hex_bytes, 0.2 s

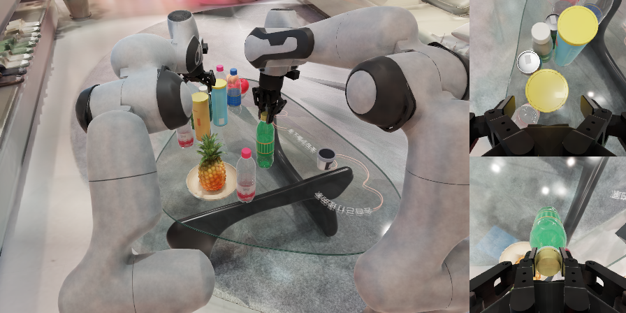R 91 628 881, -10 99 -13, 66 -3 -75, 27. L -151 636 1071, 4 94 33, 99 1 -14, 85. Camera 879, -1 68 74, 100 2 0

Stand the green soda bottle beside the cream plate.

8648E77E980380280DFFF800800800800800800000
